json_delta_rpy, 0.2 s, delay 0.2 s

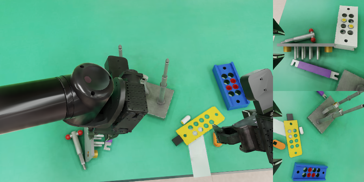R 404 -178 180, 53 22 -82, 37 -93 0, 75. L 415 132 115, -2 39 -92, 5 -92 -39, 34. Camera 150 52 831, 47 -2 -88, -5 -100 0

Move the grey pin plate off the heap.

{"left": {"position": {"x": -1.4, "y": 0.1, "z": -1.8}, "rotation": {"roll": -0.2, "pitch": 0.3, "yaw": 0.1}, "grip": 0.30}}
